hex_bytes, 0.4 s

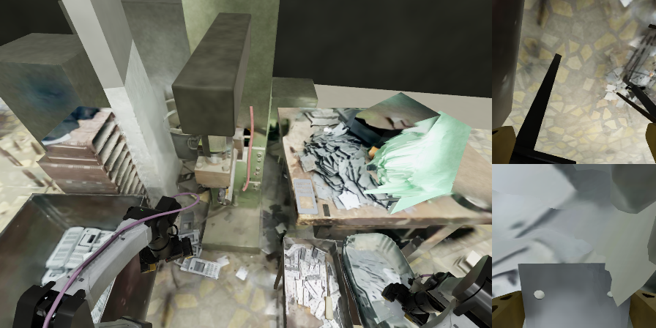R 547 920 203, -7 99 15, 71 16 -69, 69. L -229 723 279, 0 100 -1, 94 0 35, 94. Camera 822, 1 72 70, 100 -1 0

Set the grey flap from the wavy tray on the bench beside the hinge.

81069C5B07F18146EB6A9800800800800800800002
